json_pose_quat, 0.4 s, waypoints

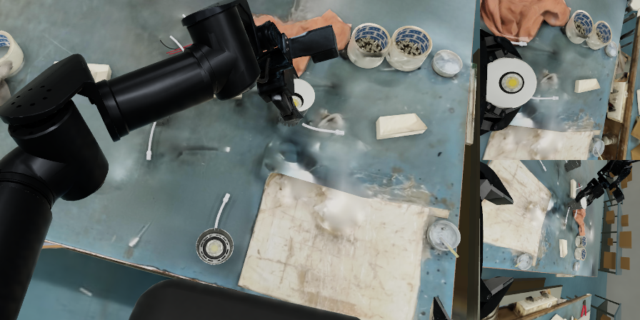R 257 -328 189, 79 23 -57, 28 -96 0, 107. L 573 -18 116, 12 -48 -87, -97 -23 0, 72. Camera 129 14 847, 37 6 -93, 22 -98 2
{"right": {"position": [0.257, -0.328, 0.189], "rotation": [0.065, -0.878, -0.124, -0.458], "gripper": 0.107}, "left": {"position": [0.573, -0.018, 0.116], "rotation": [0.158, 0.759, -0.598, 0.202], "gripper": 0.072}}

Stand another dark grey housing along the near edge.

{"left": {"position": [0.489, 0.076, 0.115], "rotation": [0.114, 0.869, -0.421, 0.233], "gripper": 0.031}}
